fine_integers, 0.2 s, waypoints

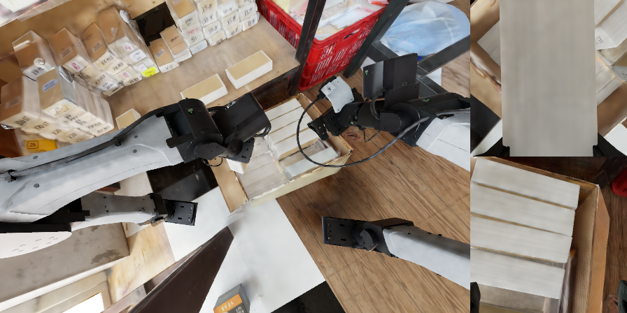R 341 -194 118, 50 32 -80, 67 -73 13, 98. L 210 54 141, 28 -11 -95, -23 -97 4, 40. Camera 54 -10 567, 29 17 -94, 10 -98 -15
34094,-19399,11784,-26683,-11073,-9382,9763,21032,5378,14083,30114,-3432,4468,4022

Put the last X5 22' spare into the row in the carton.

32331,-22657,11093,-26837,-10199,-6719,9796,21367,613,13175,28705,-6695,4553,1500
